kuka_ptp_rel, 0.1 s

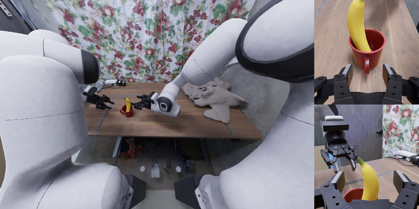R joints 0 26 32 -131 140 124 142, 489 202 196, 42 91 -8, 91 -42 -2, 70. L joints 4 39 38 -105 -59 84 111, 497 411 126, 2 -82 -58, -100 -4 1, 45. Camera 9 33 641, 70 1 -72, 1 -100 0

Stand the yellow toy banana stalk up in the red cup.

END
